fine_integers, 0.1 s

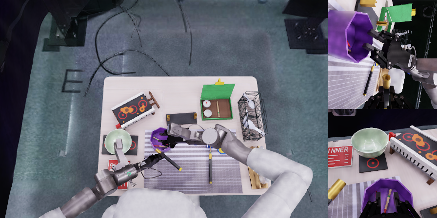R 376 -20 86, 15 80 -58, 98 -18 0, 24. L 284 -21 141, 46 -82 -35, 25 -26 93, 11. Camera 74 -17 1281, 35 -1 -94, -1 -100 1
37639,-2040,8641,-18197,-15099,-9359,2394,28403,-2115,14101,18525,5800,2801,1084

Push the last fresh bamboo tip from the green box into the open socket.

40122,-6244,11257,-20459,-13808,-8437,2510,28408,-2098,14084,18514,5800,2791,0
